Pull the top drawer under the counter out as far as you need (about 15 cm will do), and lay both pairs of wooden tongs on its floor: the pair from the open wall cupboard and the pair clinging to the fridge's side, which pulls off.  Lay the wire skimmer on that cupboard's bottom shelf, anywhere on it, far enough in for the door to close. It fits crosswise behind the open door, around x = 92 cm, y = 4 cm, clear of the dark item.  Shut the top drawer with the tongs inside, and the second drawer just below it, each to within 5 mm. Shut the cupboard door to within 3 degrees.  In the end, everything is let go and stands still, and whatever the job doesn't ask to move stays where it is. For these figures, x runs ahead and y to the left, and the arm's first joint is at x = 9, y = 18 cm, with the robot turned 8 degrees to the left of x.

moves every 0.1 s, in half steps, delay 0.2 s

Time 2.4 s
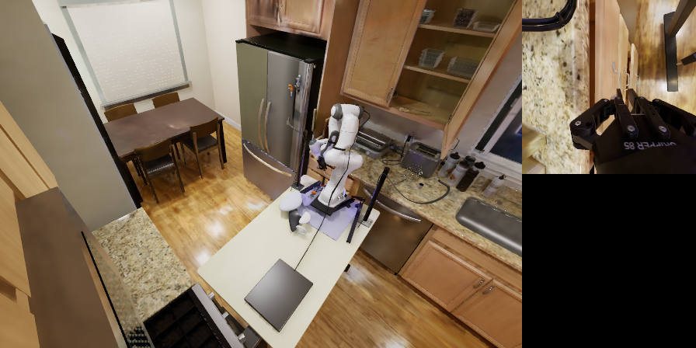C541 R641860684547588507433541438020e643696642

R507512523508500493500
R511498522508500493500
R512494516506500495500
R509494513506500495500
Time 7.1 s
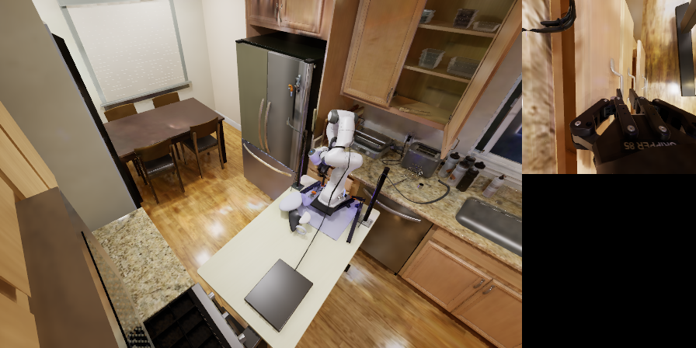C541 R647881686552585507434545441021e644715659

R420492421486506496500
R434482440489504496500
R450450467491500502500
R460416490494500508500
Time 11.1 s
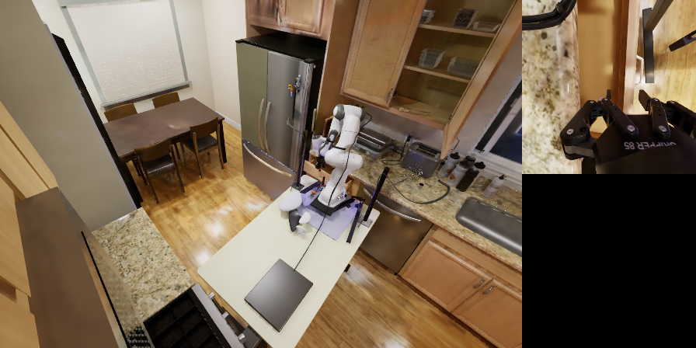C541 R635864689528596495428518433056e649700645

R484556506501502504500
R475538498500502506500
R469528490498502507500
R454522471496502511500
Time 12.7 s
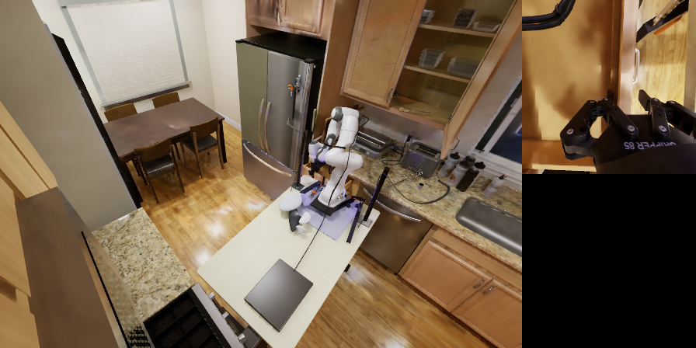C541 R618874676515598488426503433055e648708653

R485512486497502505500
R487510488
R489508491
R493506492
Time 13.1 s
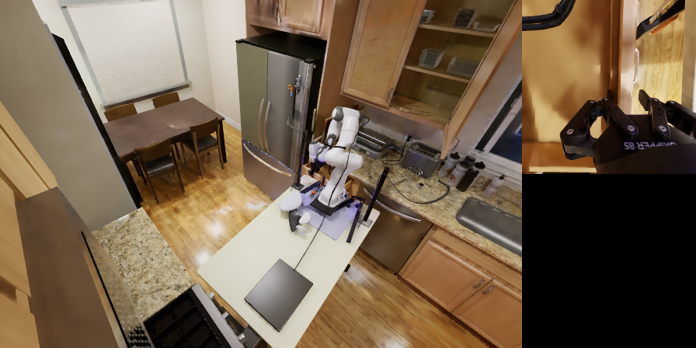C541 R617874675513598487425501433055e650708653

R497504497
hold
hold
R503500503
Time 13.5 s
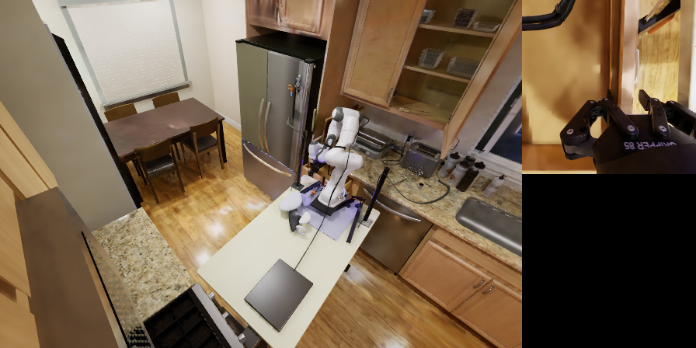C541 R615875674512598486425499433055e650709654

R503500503
R503500503
R503500503
R503500503
R503500503
R503500503
R505474506
R507446508
R513396512
R522350516503496500500
R546320529510494502500
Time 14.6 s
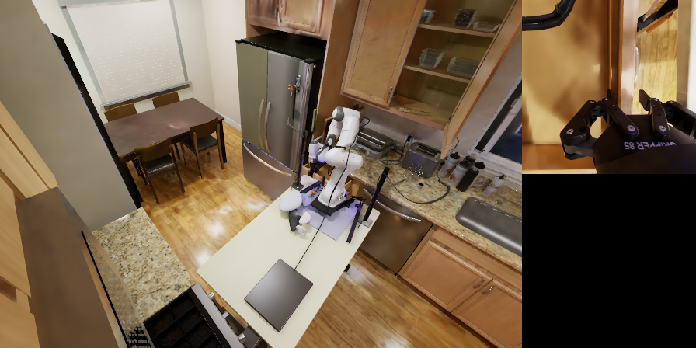C541 R614873675510598485424498435055e651707652

R574308536517492501500
R593330533520492498500
R595358526519494497500
R583392515517494495500
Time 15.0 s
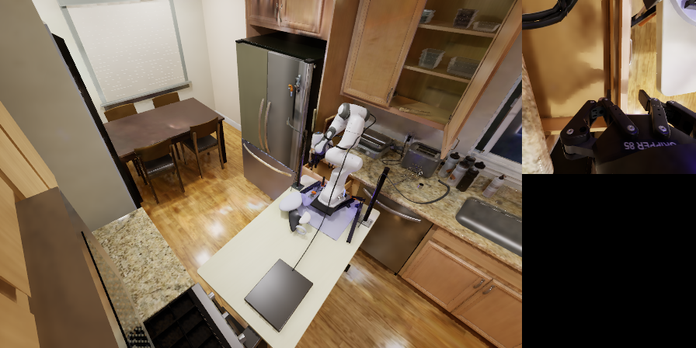C541 R614852682500599489424493436055e653694636

R569414512516492494500
R563420514516492494500
R561420521517492495500
R563398535521494500500
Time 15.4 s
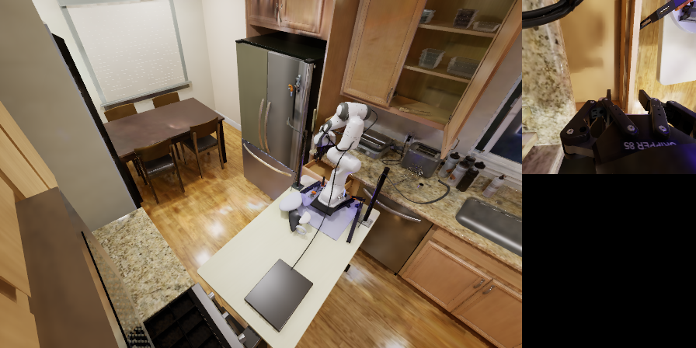C541 R622835688494600497424494436055e642682616

R561378545525494504500
R550348560533494513500
R536324575541494522500
R514310583548496530500
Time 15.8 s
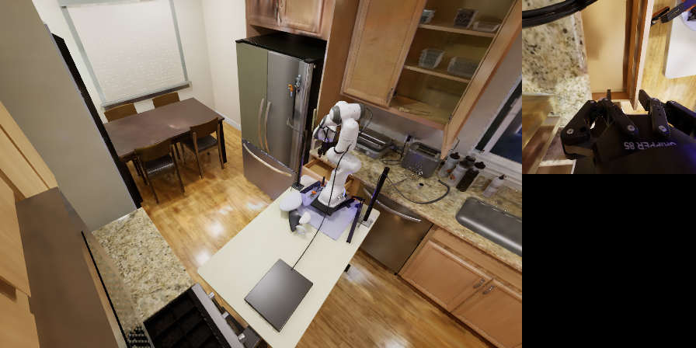C541 R630825693490599506423497436055e630680605

R499306586554496538500
R479312585558496542500
R466320583560496544500
R457330581561496545500
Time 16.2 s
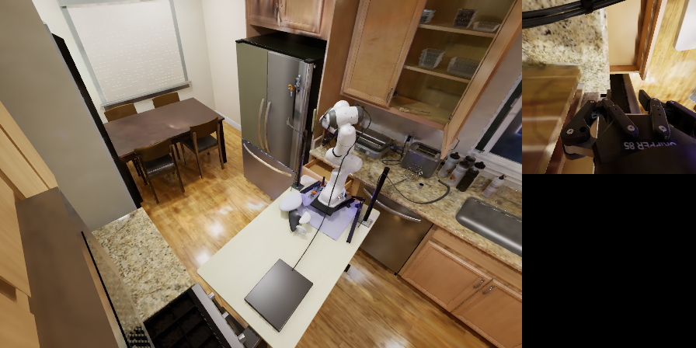C541 R635801706477593529422500438055e624679592

R451334580562496547500
R451336580564496545500
R454336581565496547500
R455336582565498544500
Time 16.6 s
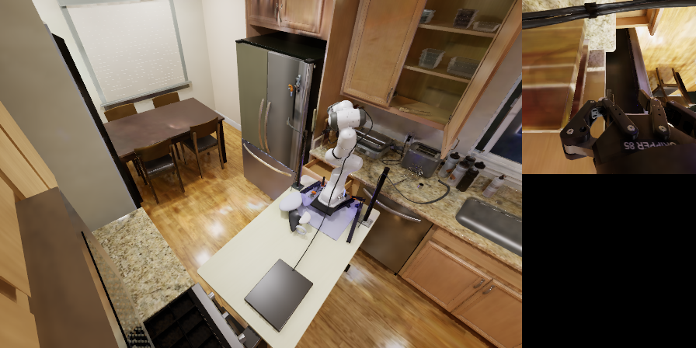C541 R631779719458574553420499439055e625679585

R458338579565500544500
R464360569556500536500
R472382559549498529500
R482418543533498516500
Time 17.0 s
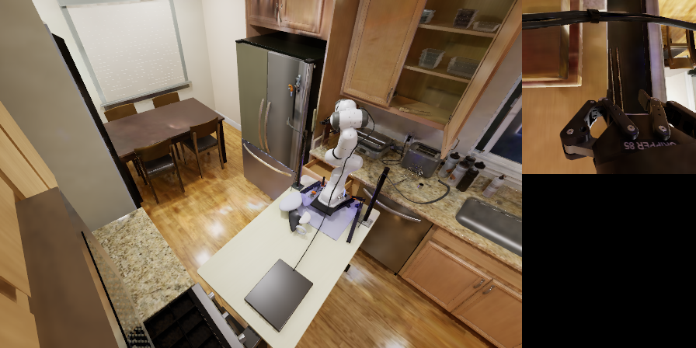C541 R624756731445540573419497441055e628679583

R490446528524498509500
R492462518517498504500
R492466512514498501500
R492468509514498501500
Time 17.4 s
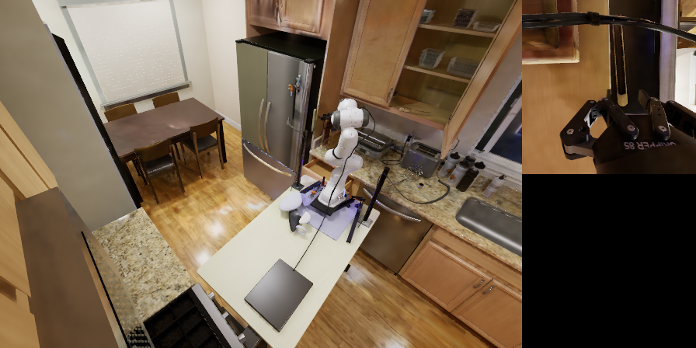C541 R623750735443530576419497441055e629678584

R492468509513498499500
R495474507511498501500
R498484504506498500500
R498492501
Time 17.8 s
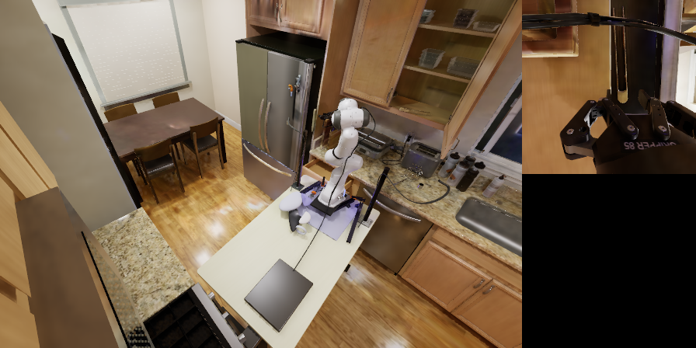C541 R622747736442527577420499440055e629678585

hold
hold
hold
hold
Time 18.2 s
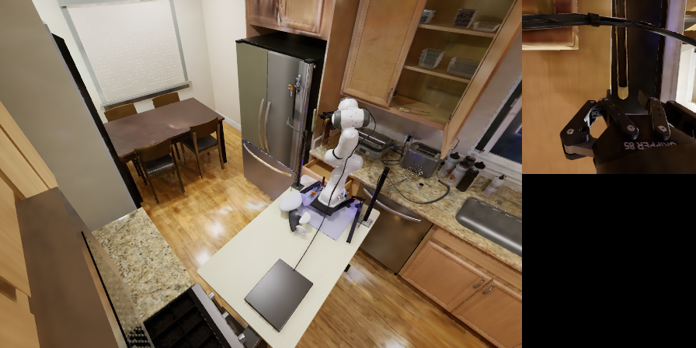C541 R622746736442525577420500440055e630678584

hold
R486506512503500497483
R473512524505500493483
R461516537506500492487
R457522545505502490500
R461522550503502492500
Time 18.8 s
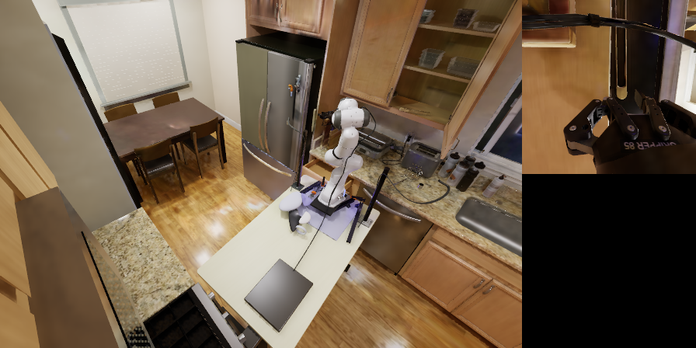C541 R620746737441524577421502439040e630678586

R468522549502504493500
R476520548500504494500
R481518546499504496500
R489514533
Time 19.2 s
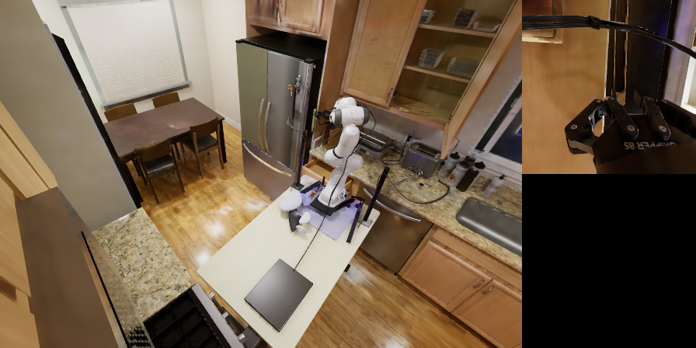C541 R613748743441523578421506439039e631678591

R491510524
R498508515
R499506508497504497500
R502504506497504497500
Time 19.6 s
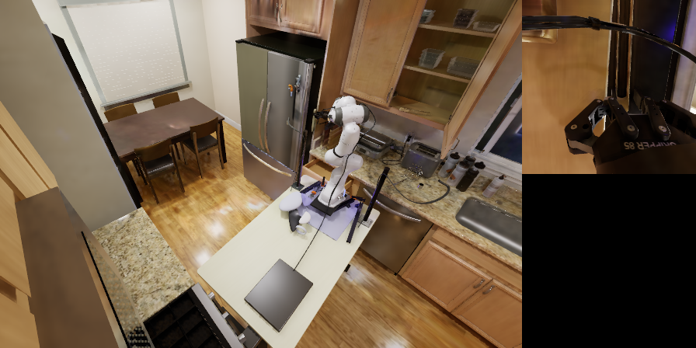C541 R611749747441522578421506439039e632678596

R501504504496504495500
R500504503
hold
hold
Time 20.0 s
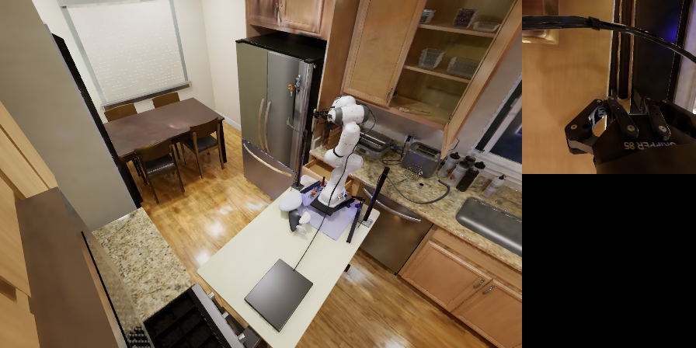C541 R611750748443524578420507440039e633678596

hold
hold
hold
R501498502500500503461
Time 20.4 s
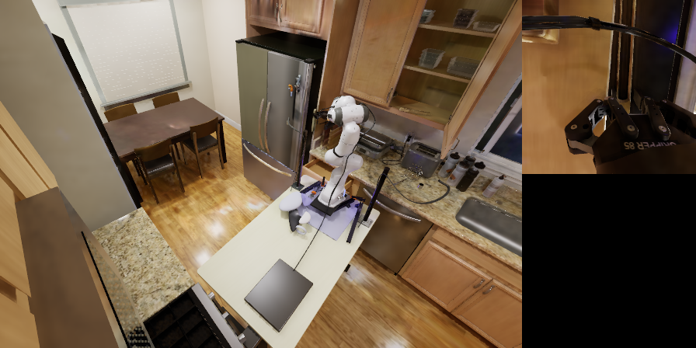C541 R611750748443525578420507440039e632678596

R501498502500500503461
R501498502500500503464
R500498500501500502473
R500498500500500500474
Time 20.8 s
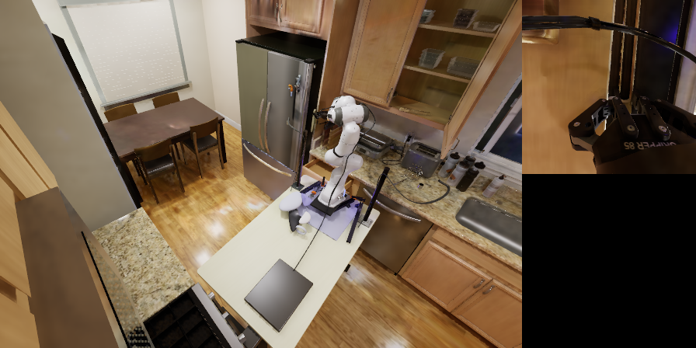C541 R611750748443525579420507440026e632678596

R500498500500500500474
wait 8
R514494480
R530490458
R547496427495498497490
R562504395489498494490
R564532367473494484490
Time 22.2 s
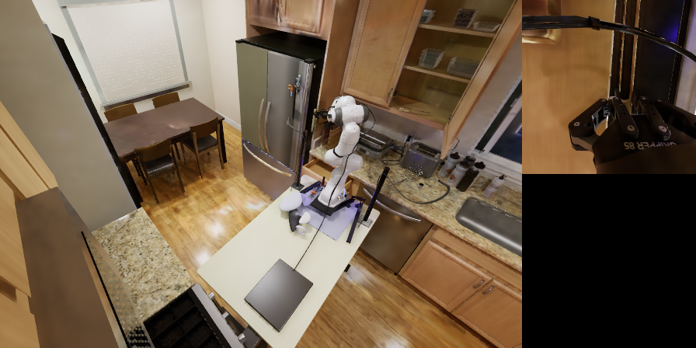C541 R614749747444525579420506441026e632678593

R557556346459492475490
R544580344448490468490
R537596348443492465490
R524614364440492462490
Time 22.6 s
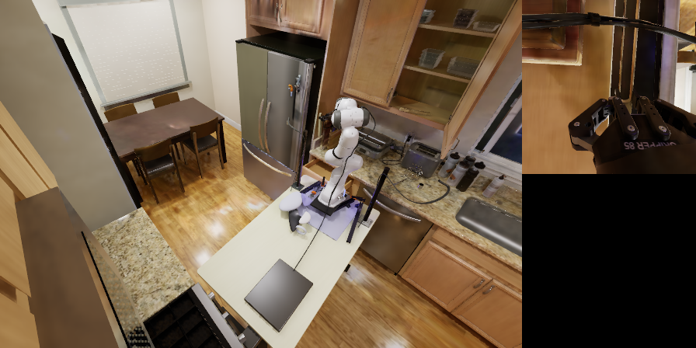C541 R624756731445545571422504437026e628679584

R518630381440490459490
R504644401440488459490
R497654418439486458490
R490662431440484456490
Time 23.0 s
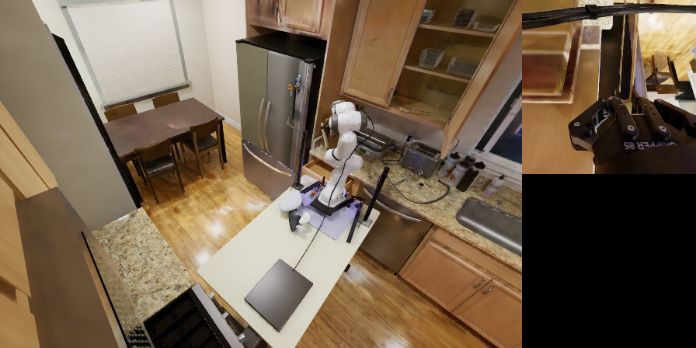C541 R626773714454574550426499433026e624680579

R490666443440482456490
R487670452443482457490
R487668461445482458490
R485656474453484462490
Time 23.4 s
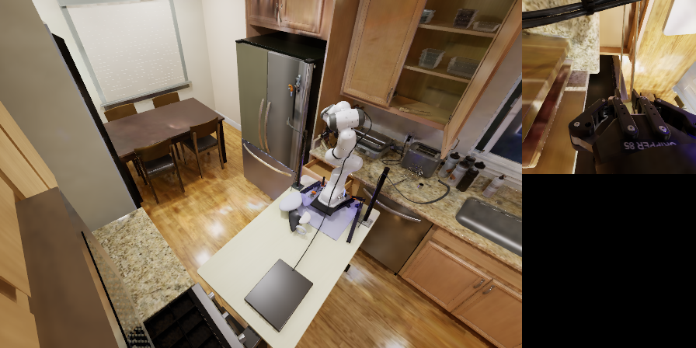C541 R624796704472594521431495428026e624679588

R484644485461486465490
R483628493474488470490
R485618498482490473490
R486614502489492472490
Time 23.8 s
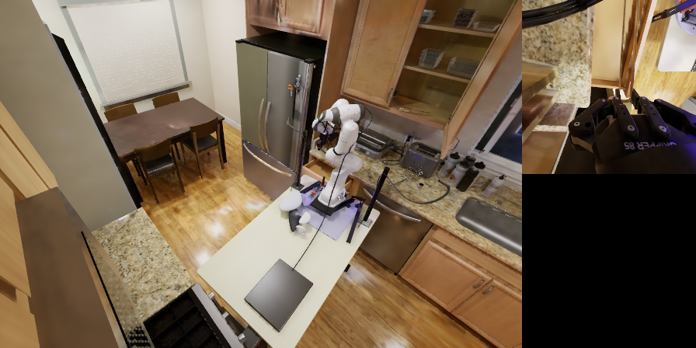C541 R623815699492600500435495424025e630679604

R486612502493492471490
R484618506499490469490
R483626507504488465490
R488640511504488465490
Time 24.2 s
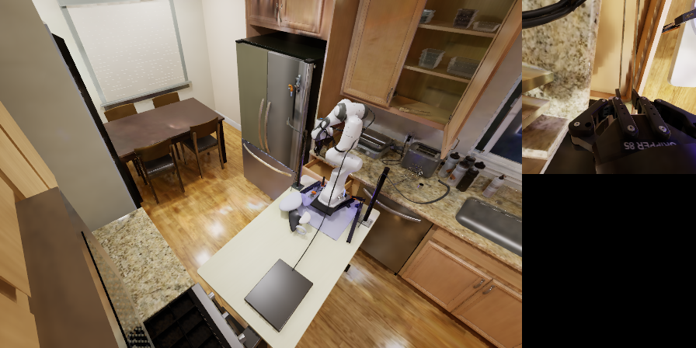C541 R622833700511599497439504421025e642686624

R493652514505490466490
R506654519502492475490
R517652522498494480490
R525638523498496486490
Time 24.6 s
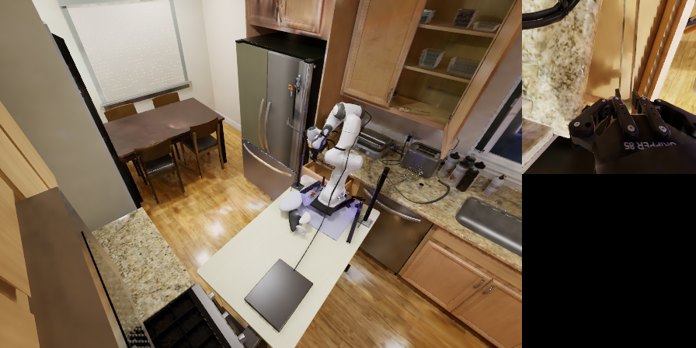C541 R619852702525597502444516419025e644697642

R528626523498496489490
R524606519499496490490
R518592514499496493490
R512578511500496494490
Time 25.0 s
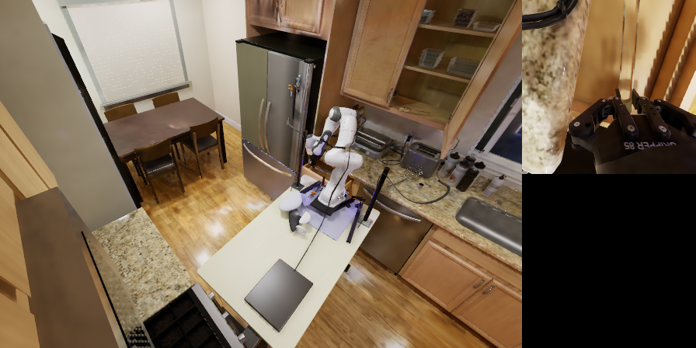C541 R622870705528596501444517419025e644710655

R511570509500494494490
R510550505500494494490
R507532499500494494490
R506516498500494494490
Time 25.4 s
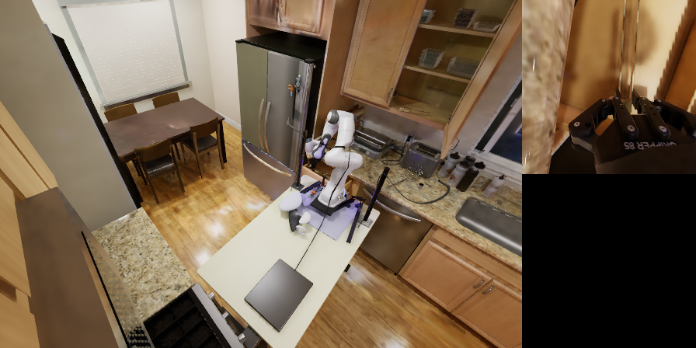C541 R623879707529596500444517419025e644718661

R506508495500494494490
R508504493500494494490
R508504491500494494490
R506504492500494494490
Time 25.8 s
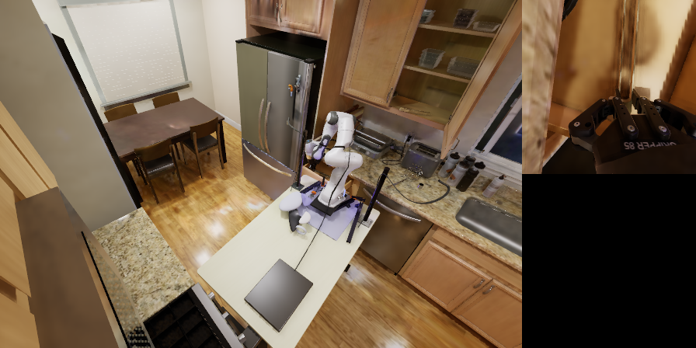C541 R623882708529596501444517419025e643720662

R503502492
R502500493
R502500493
R503498495
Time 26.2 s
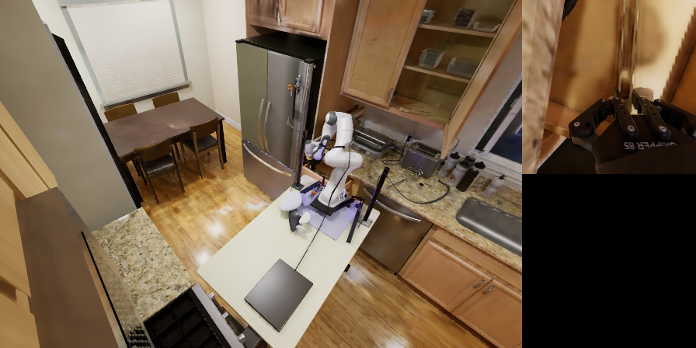C541 R623883708531595502447519418025e642721662

R505498496
R503498497
hold
hold
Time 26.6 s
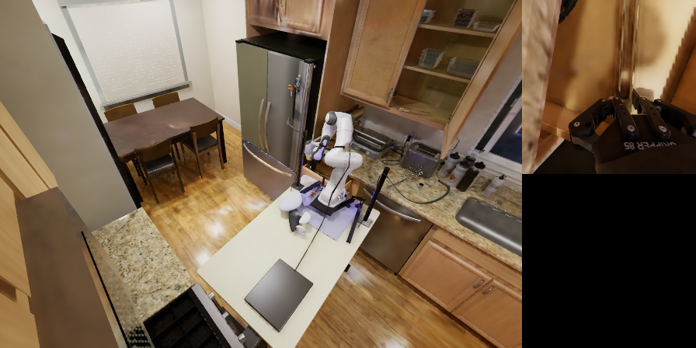C541 R624883707531595501447519418025e641721663

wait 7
R500496500501500502514
R500496500501500502511
R500496500500500503511
R500498500498500501505
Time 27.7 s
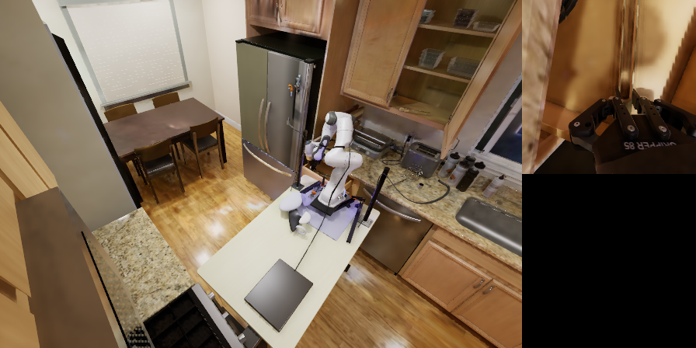C541 R624883707532595502447519418029e641720662

hold
R496500498
R496502498
R496502498
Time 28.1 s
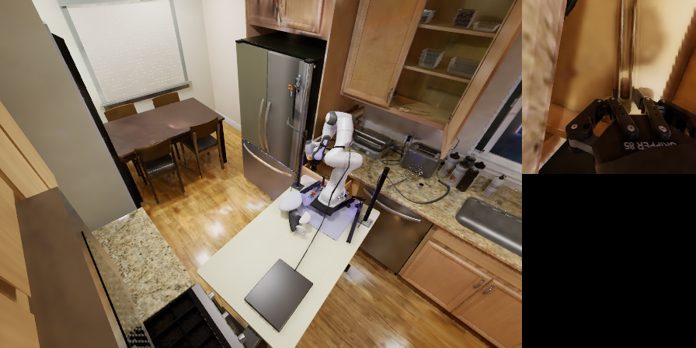C541 R624882707531595502446519418037e642720662

hold
hold
hold
hold
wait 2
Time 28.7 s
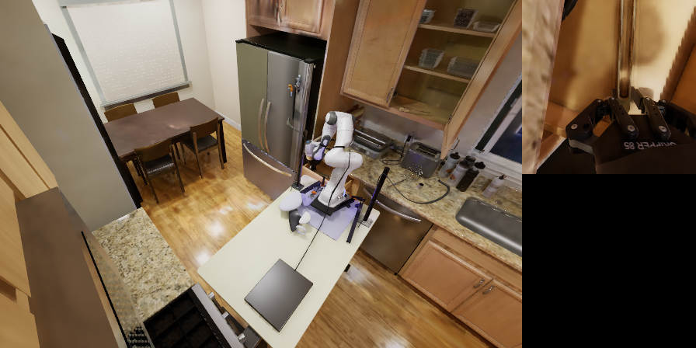C541 R624882707531595502447519418037e642720662

hold
R496474498
R493446495
R489394488
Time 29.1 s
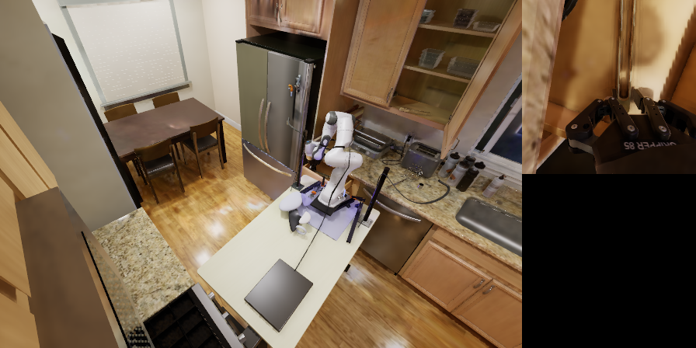C541 R623882707530595501446518418037e642718661

R490350482
R503314473502502499500
R518294463500504500500
R550294448498510507500
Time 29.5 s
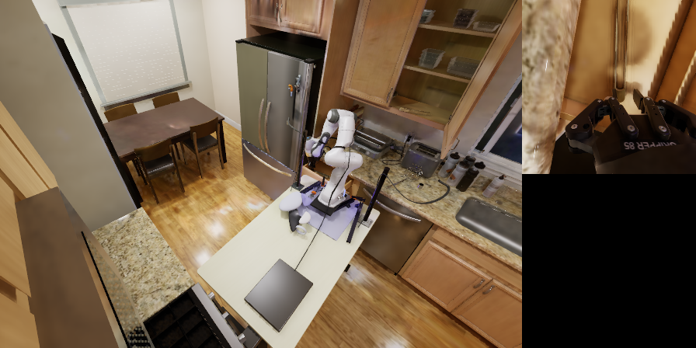C541 R619871707527596500445516418037e643711656

R576302438496516511500
R595322435493518514500
R599336437495518515500
R599342437496518514500
